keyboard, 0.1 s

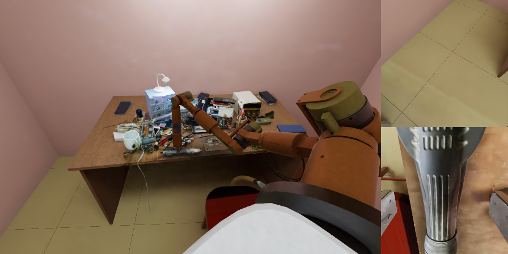R -66 694 733, 0 100 1, -7 0 100, 59. L -765 724 178, -48 61 63, 79 -1 62, 84. Base. Head -40 38. Camera 751, 0 61 79, 100 0 0

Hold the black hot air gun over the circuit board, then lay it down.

R> d2 f4 x1
